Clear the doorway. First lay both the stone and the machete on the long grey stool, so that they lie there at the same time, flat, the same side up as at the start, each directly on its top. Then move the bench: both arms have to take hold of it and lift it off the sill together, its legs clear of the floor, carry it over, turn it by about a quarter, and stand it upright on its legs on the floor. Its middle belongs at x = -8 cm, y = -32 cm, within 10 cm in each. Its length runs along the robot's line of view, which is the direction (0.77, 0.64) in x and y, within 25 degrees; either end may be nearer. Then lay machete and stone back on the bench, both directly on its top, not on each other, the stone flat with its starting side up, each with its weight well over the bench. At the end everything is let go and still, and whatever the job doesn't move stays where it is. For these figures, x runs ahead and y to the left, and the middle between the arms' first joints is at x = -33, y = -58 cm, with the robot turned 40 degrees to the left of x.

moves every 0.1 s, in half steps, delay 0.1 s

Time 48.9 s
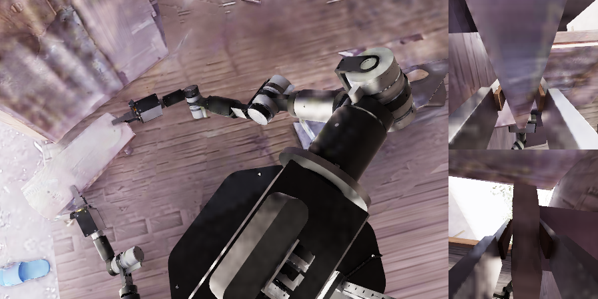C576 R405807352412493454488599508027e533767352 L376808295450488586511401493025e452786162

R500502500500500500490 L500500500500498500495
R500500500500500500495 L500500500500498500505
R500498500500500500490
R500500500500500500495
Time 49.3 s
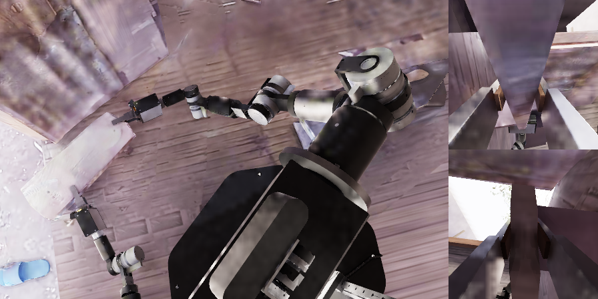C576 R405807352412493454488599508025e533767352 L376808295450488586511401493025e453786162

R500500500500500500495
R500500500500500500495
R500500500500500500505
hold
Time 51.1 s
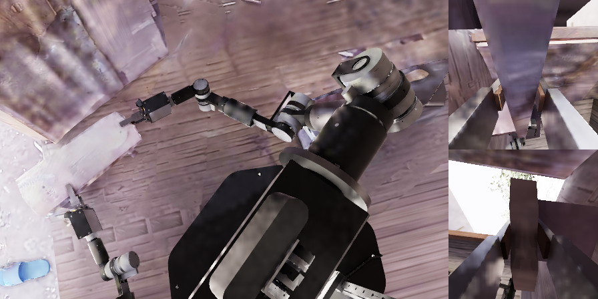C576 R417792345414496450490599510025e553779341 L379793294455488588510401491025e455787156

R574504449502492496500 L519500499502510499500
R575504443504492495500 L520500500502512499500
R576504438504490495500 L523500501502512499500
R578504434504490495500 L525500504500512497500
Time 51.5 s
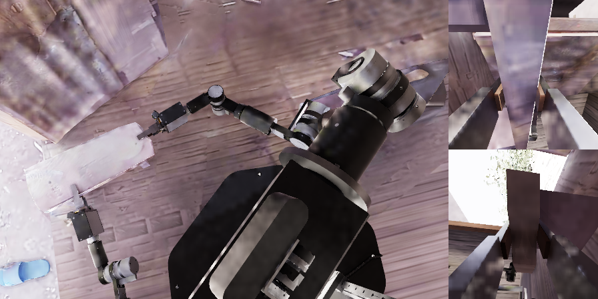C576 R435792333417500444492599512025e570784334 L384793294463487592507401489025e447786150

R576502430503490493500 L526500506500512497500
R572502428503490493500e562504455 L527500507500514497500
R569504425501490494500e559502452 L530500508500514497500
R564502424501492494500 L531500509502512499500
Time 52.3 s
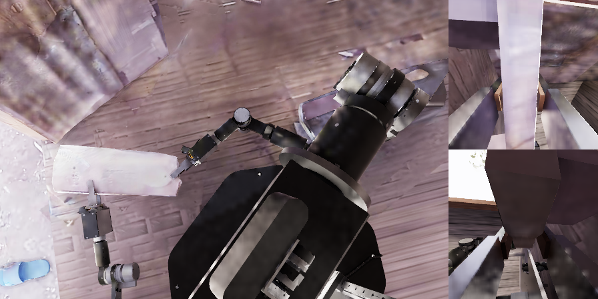C576 R463793301427509433500599514025e596785319 L397793298482487597500401487025e433783146

R539502435499492496500 L534500513500510497500
R533502439499492496500 L532500514499510498500e492498506
R527500446499494496500 L531500512499510498500
R522504452499494496500 L529504509500508497500
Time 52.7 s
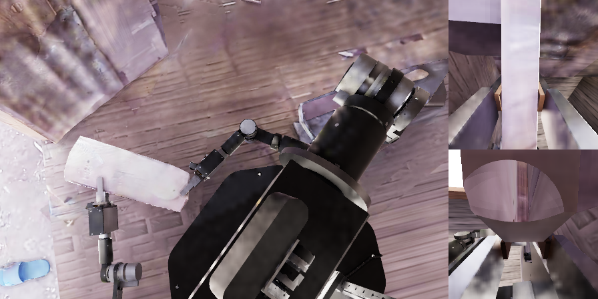C576 R471793287431512428503599514025e602784314 L405793301490487599497401487025e430782147

R518510457498494497500 L526508508500508497500
R514516468 L520516508499506498500
R511522475500498497500 L517522507500504500500
R507526483 L511526505
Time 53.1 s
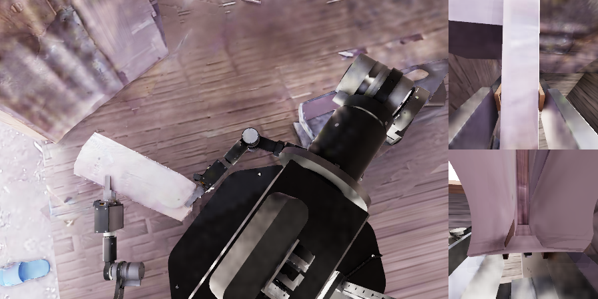C576 R475796279434513426505599513025e605783310 L410796303495487599495401487025e428782148

R503530490 L504530502
R501532494 L503532500
R500530497 L501530502
R502526499 L500528503
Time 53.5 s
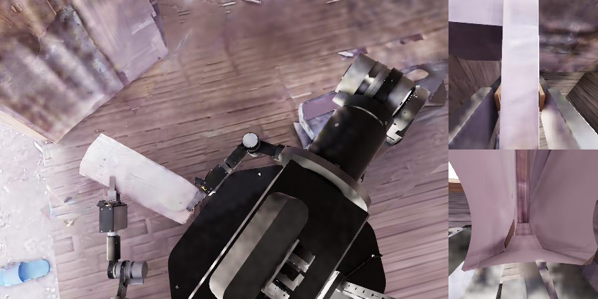C576 R475803278434514426506599513025e605783309 L411803303495487599495401487025e427782150

R502524499 L500524500
R499518498 L500516500e512504506
R499512498 L498512501e516504505
R502504499 L500506500
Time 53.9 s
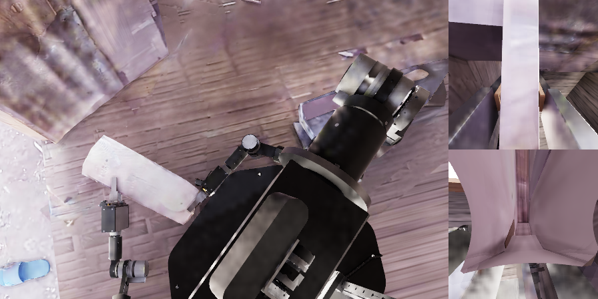C576 R475807277434514426506599513025e604783309 L412807303496487599495401487025e428782152

hold
hold
hold
R500500500498498501539 L498500501500502500538
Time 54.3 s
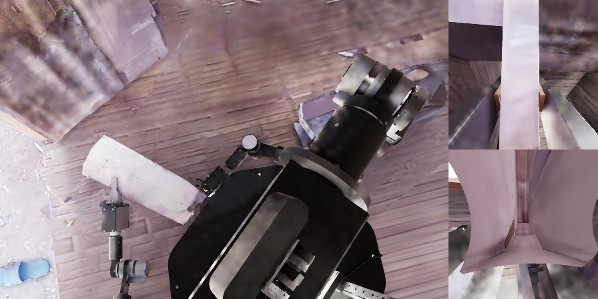C576 R476808277434514426506599513025e604783309 L412807303496487599495401487025e429782153

R500500500498498501539 L500500500500502500538
R498500501500500500517 L499502498499500498517
hold
hold
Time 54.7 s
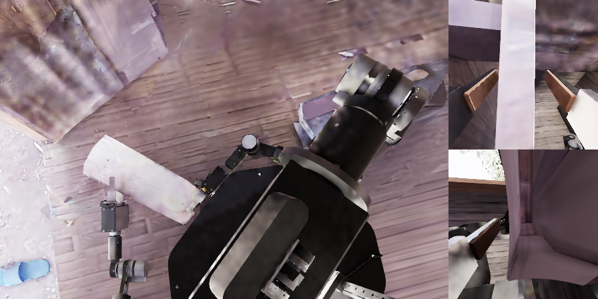C576 R476807277435513425505599513063e604783310 L411807303496487599495401487062e429782152

hold
R508500511 L502500489
R518496522 L501500477
R534494540 L501502457
R547492555 L503500439
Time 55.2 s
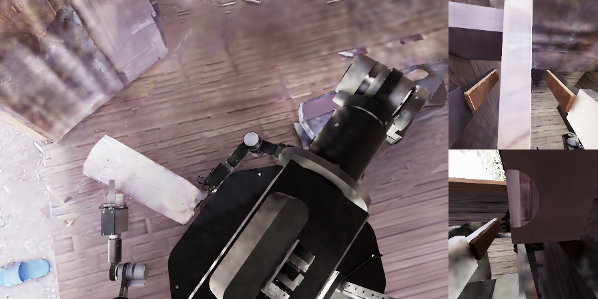C576 R479806281435513425505599512063e607783312 L412807299496487599495401487062e429782149

R552492561502500499500 L502502434
R554490565 L502502434
R554486575510498500500 L504502433e517494438
R553484583517498503500 L504502433e518492440
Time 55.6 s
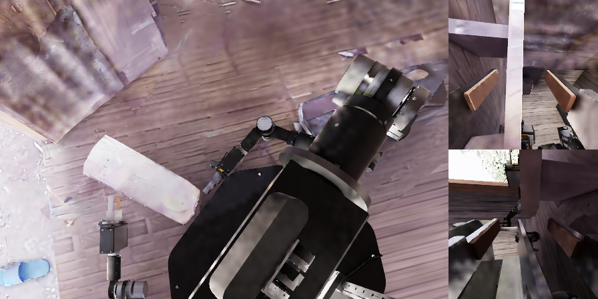C576 R490804295435514425505599515063e616782320 L412807285496487599495401487062e429781136

R552480596525496504500 L502502452
R555476606532494504500 L501502470
R555474611534494505500 L499500486
R554474612534494505500
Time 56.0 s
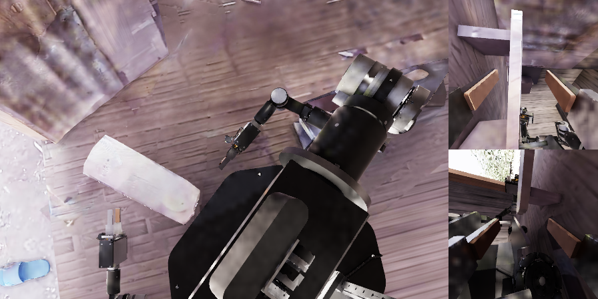C576 R502799316437527427501594534063e625780336 L412807276496487599495401487062e431779128

R553474610534496505500
R553474610534496505500
R556474608532494504500
R556474608532494504500
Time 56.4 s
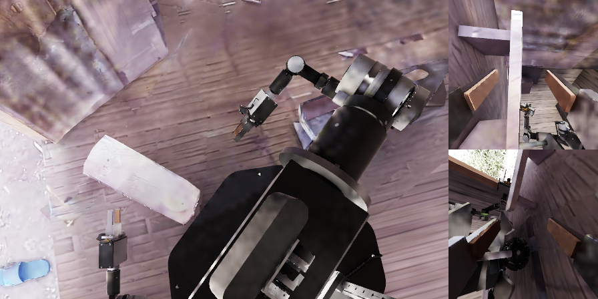C576 R514793340439543433495582557063e634773353 L412807276496487599495401487062e431779127

R560478600532494504500
R566480591531492502500
R572484579530492501500
R574486572527494500500
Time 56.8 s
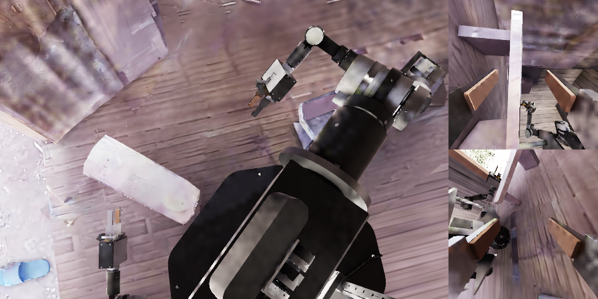C576 R528788361441557442489565575063e645762366 L412807276496487599495401487062e431779127

R580490563526492498500
R585492557526492496500
R590496546525492494500
R594498538524492495500
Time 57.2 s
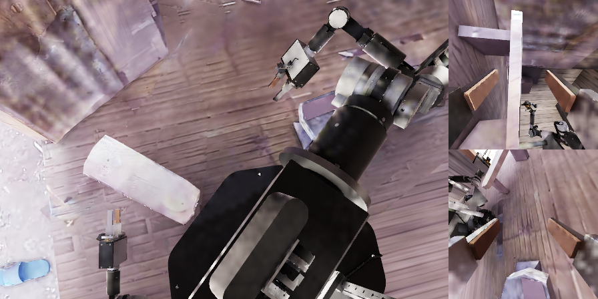C576 R543785374444567451485550585063e657750370 L412807276496487599495401487062e431779127

R598502530523492494500
R602506522520492490500
R608508513520492490500
R612508508520492490500
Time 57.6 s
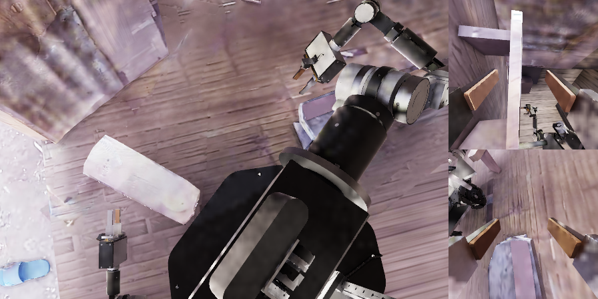C576 R568786381452579462481533592063e672734361 L412807276496487599495401487062e431779127

R616512500518492487505
R619514493518492487505
R621516486518492487500
R623518482517492485500
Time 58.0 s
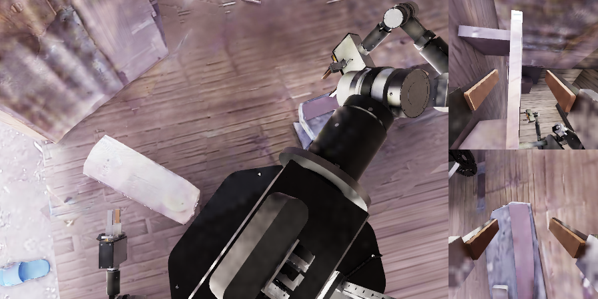C576 R590788381461587470476522595068e680725346 L412807276496487599495401487062e431779127

R625518481517492485500
R625518481517494485500
R624516480517494485505e508438403
R624516480517492485505e502438407
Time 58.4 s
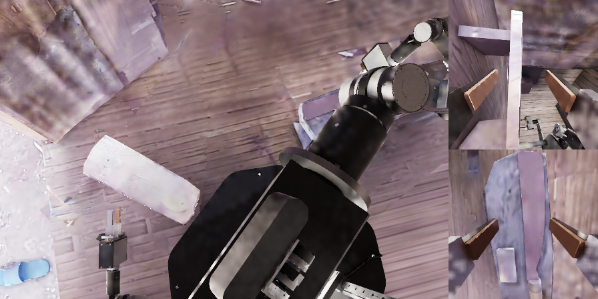C576 R621792378473595482471510595069e684713320 L412807276496487599495401487062e431779127

R625518478514492485500
R622516481515494487500
R588512485512496489500
R558508488507498493500
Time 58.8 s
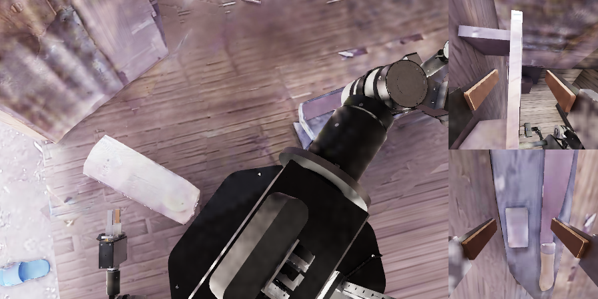C576 R646796374484598493465501594072e683703302 L412807276496487599495401487062e431779127

R528502494
R506500498e502490499
hold
hold
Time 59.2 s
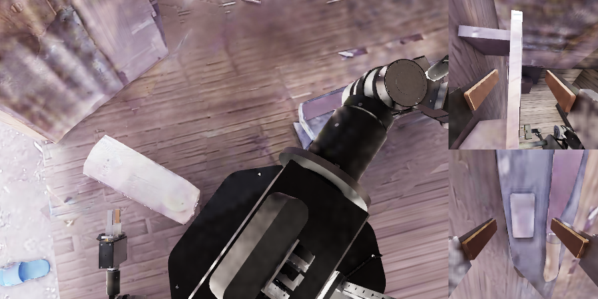C576 R652797373487599495465500594072e682701298 L412807276496487599495401487062e431779127

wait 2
R500512500
R500526500
R500542500
R502554499
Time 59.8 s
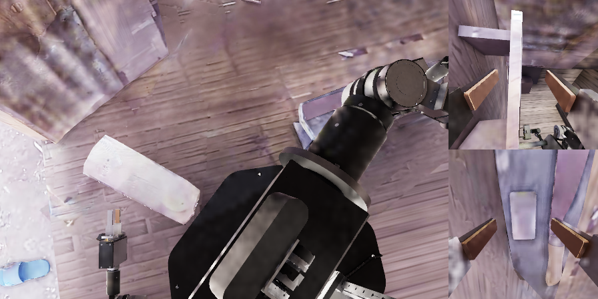C576 R652801373487599495465500594072e682703298 L412807276496487599495401487062e431779127

R499548498
R497538500
R498530501e501510509
R500526500e501506509
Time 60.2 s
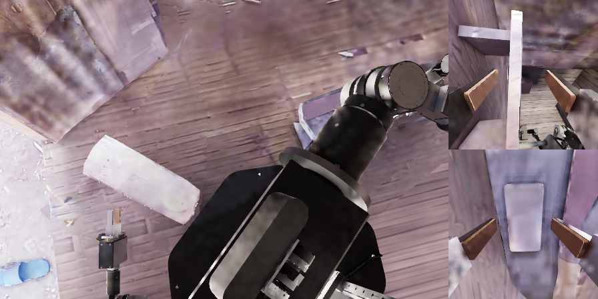C576 R652810373487599495465500594072e680709299 L412807276496487599495401487062e431779127

R500518497
R497512500
R498506501500498500460
R500502500500498500460
